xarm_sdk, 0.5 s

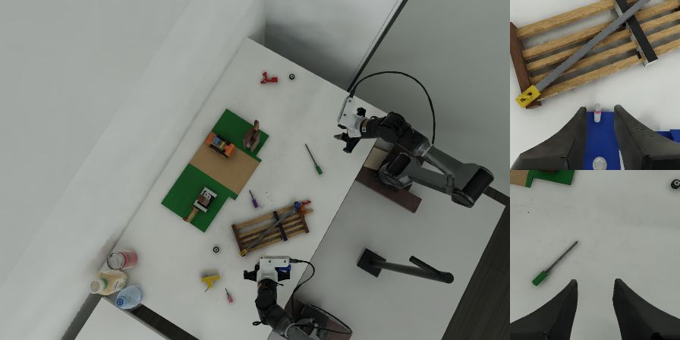R 224 -300 159, 46 7 -88, 14 -99 0, 31. L 221 173 48, 26 -48 -84, -87 -49 1, 24. Camera 291 131 1440, 8 -14 -99, -86 -50 0
right.set_servo_cartesian([223.8, -299.6, 159.4, 179.9, -27.9, 8.2])
right.set_gripper_position(298)
left.set_servo_cartesian([221.2, 172.7, 48.4, 179.4, -32.8, -60.2])
left.set_gripper_position(227)

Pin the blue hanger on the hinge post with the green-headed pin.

right.set_servo_cartesian([224.0, -299.5, 159.5, 179.9, -28.0, 8.3])
right.set_gripper_position(295)
left.set_servo_cartesian([220.2, 167.4, 84.2, 183.5, -27.9, -73.5])
left.set_gripper_position(352)
